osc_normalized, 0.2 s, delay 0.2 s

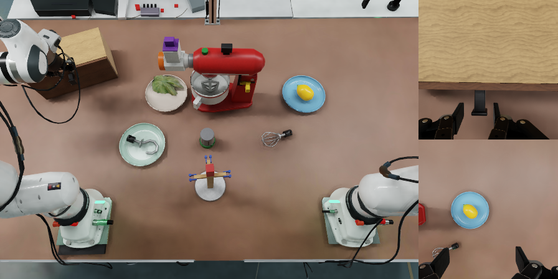R 543 -491 489, -3 -7 -100, -1 -100 7, 89. L 538 635 164, 24 9 -97, 35 -94 0, 44. Camera -106 22 1058, 36 1 -93, 0 -100 -1

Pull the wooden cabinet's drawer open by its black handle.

[0.000, 0.000, 0.000, 0.000, 0.000, 0.000, -1.00, 0.026, 0.002, -0.112, 0.000, 0.000, 0.000, 0.01]
